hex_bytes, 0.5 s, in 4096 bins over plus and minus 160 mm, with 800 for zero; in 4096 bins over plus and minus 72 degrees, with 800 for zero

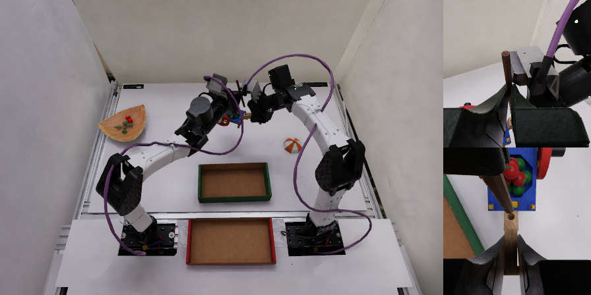R 109 745 573, -64 71 28, 40 0 92, 14. L 53 626 589, 60 -14 79, 76 -22 -61, 6. Camera 937, -1 86 51, 100 1 0

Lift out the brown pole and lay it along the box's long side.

8027F7801800800800FFF80A7EA7FD8027FC800FFF
